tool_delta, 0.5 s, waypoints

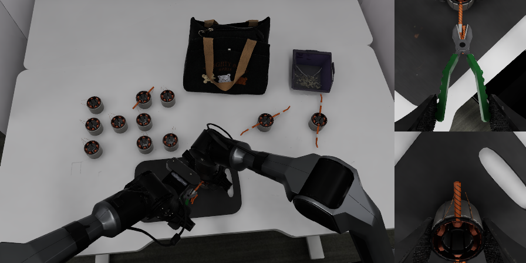R 12 865 282, -1 100 0, 77 1 -64, 46. L -69 772 178, 9 99 11, 77 0 -64, 48. Camera 897, -1 90 44, 100 1 0

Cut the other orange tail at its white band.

R501501502500500500455 L502499519500499500499
